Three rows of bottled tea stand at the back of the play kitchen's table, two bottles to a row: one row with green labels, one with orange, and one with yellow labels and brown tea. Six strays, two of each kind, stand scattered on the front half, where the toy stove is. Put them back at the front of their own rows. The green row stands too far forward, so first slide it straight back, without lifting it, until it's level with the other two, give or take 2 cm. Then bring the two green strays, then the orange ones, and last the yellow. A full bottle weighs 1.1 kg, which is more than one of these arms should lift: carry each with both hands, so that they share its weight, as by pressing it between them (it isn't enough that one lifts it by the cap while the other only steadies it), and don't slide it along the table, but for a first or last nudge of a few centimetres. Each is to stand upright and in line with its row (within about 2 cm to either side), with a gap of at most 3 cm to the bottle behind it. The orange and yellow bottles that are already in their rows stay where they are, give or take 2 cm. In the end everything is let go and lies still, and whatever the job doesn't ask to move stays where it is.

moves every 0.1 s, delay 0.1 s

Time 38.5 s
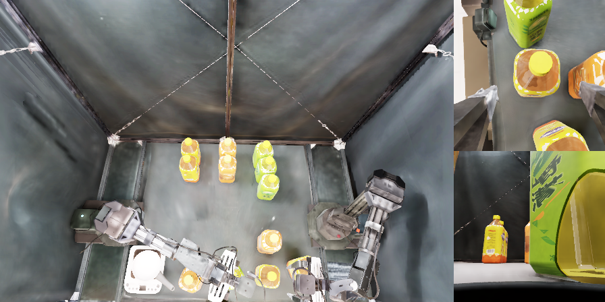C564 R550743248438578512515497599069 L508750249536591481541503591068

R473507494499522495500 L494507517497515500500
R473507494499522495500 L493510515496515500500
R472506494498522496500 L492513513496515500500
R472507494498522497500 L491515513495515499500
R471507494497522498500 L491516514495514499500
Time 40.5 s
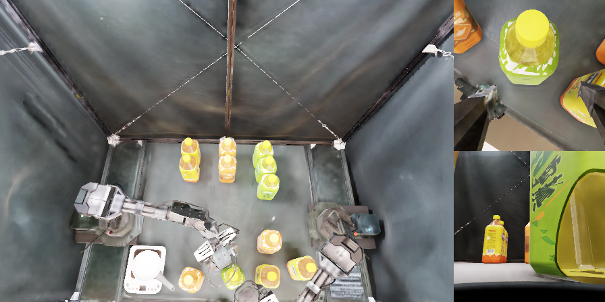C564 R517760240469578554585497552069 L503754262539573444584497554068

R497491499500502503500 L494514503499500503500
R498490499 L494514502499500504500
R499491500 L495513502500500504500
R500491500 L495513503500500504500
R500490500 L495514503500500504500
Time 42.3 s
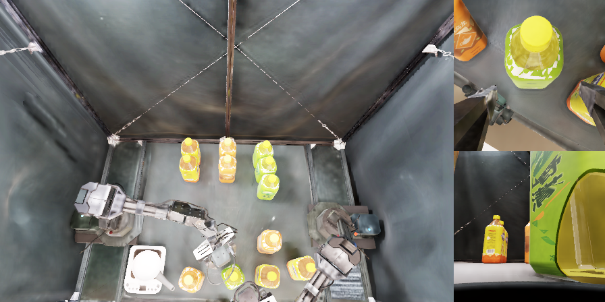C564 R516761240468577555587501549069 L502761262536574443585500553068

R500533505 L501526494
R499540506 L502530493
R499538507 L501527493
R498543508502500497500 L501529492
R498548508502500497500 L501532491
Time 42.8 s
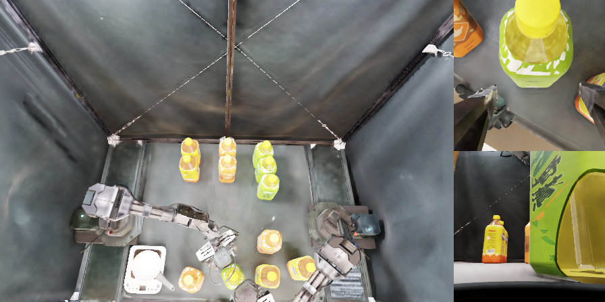C564 R515772241467578554587503549069 L503773262537574443584499554068

R499542508503501497500 L501524491
R500537507503501497500 L500521493
R500534507502500497500 L500521493
R501530507502500497500 L499517493
R501525507503500497500 L498511493
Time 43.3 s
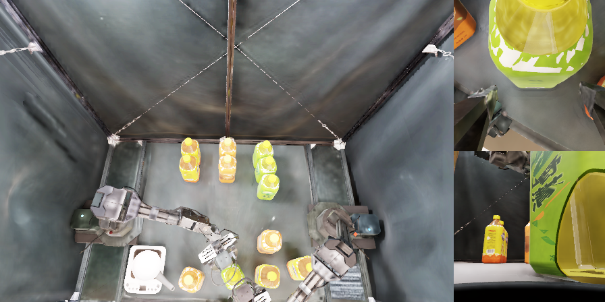C564 R514783242467578553587503549069 L505784261537574443584500554068

R501519507503501497500 L498504494
R502515506503501497500 L498502494
R502513507503501497500 L498500494
R501511506503500498500 L498499493
R501510507502500498500 L499497493
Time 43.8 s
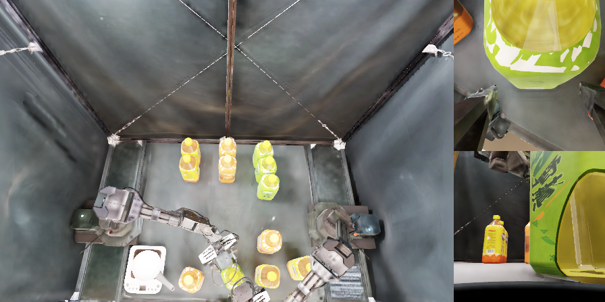C564 R514784242467578554587503549069 L505785260537574443584500554068

R500510509502501497500 L500496492
R499505508 L501494492
R499502507 L503491491
R499499506 L504487490
R499497506 L505486491
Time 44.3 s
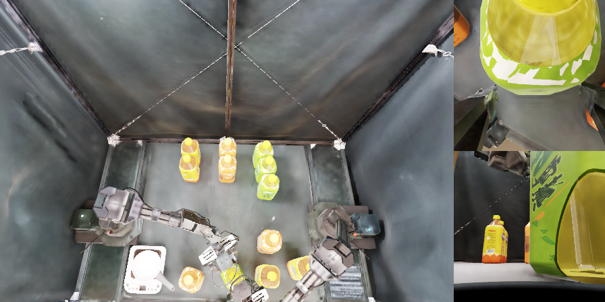C564 R513785244469578555587501548069 L505785259536574444584501554068

R498494506 L504485490
R498491505 L505484490
R497489504 L504484490
R497488506 L503485491
R497489505 L504486492
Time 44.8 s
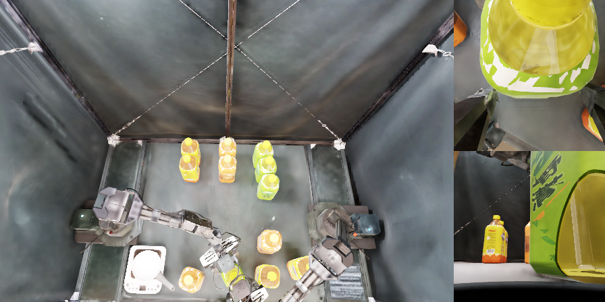C564 R513784245470578555587499549069 L506782258535575444584501554068

R496490506 L503487492
R496492506 L503488492
R497493505 L504488493499501498500
R497493505500501501483 L503489493499501498484
R497493505500501501483 L503489493499501498484
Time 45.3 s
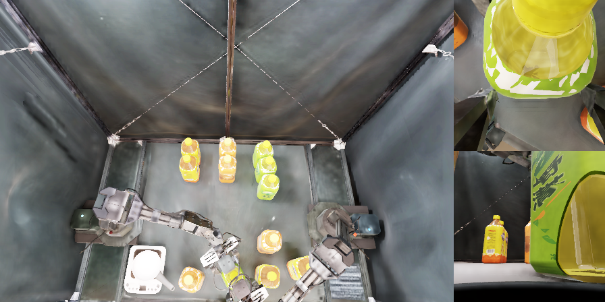C564 R513783245470578555587499550069 L506782258535575444585501553068

R497493504500501501484 L503489493499501498485
R497494504500501501484 L502490494499501498485
R497494503500500501484 L502491493498501498485
R497495504 L502491493498501498490
R497496503 L501492494
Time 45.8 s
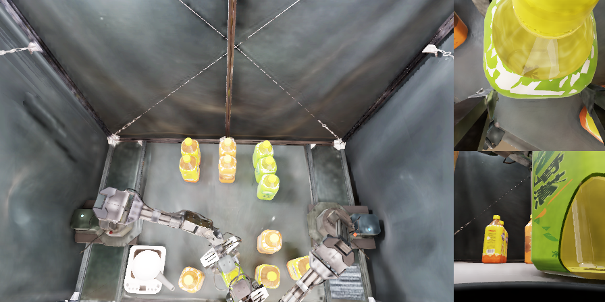C564 R513783245470578555587499549068 L506781257535575444585501553068

R496497504 L501493496
R496498505 L501494496
R496498505 L501494496
R496498504 L500496496
R496498505 L500495496
R496498505 L500495496
R496498505 L500496496
R496498505 L501494496
R496498505 L501494496
R496498505 L501494496
R496498505 L500495496
R497497503 L500495497
R499495502 L501495497
R499492502 L501491497
R498489502 L500489497
R497487502 L499488497
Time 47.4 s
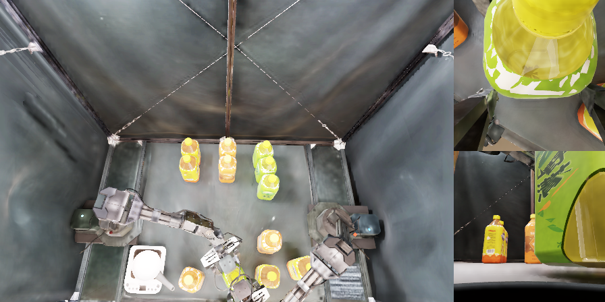C564 R514781245470578555587499549068 L507780257535574443585501553068

R497486503 L499486498
R496484503 L498485498
R496485504 L498485498
R494485510500499501490 L495486505500499499490
R491485517500497501490 L491487511501497499490
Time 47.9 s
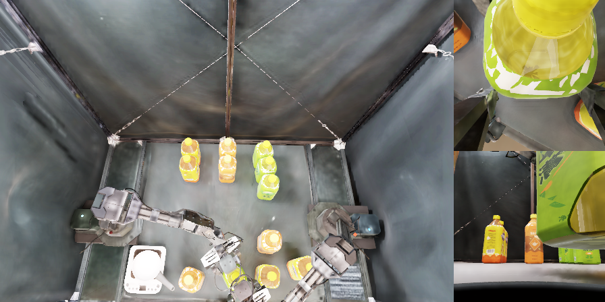C564 R514777245470578554587499550068 L507775257535574443585501553068

R488486528500494501490 L488487522501494499490
R485489538500492501490 L485489531501492499490
R486491545500490501490 L484491537501490500490
R488493548501488500490 L486493540502488500490
R491496536501492501490 L491497528502492499490
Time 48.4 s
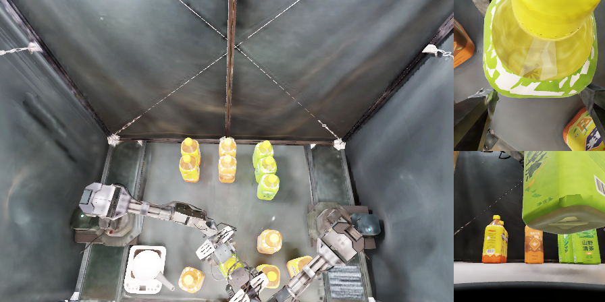C564 R511771257464580548579500561068 L502770268542574447577502564068

R493499536501491501490 L493499528502491499490
R494500541501489501490 L494501532501488500490
R494499535501491501490 L495500528501491499490
R495501538501491501490 L496501530502490499490
R497501542501489501490 L498503533502488500490
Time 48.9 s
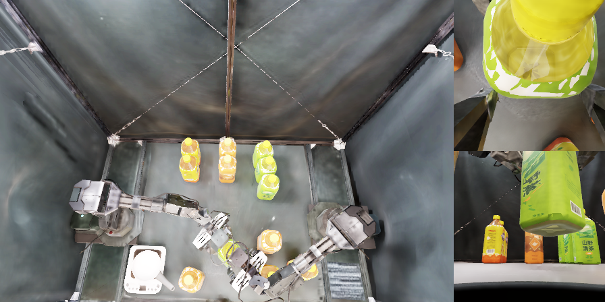C564 R512770269458581541570500571068 L501769279549574454567502574068

R496501534501491501490 L498503526502491500490
R498503536501491501490 L501503528502490499490
R500503540501488501490 L502505531501488500490
R498503533501491501490 L501504525501491500490
R500502535501491501490 L503504527502490500490
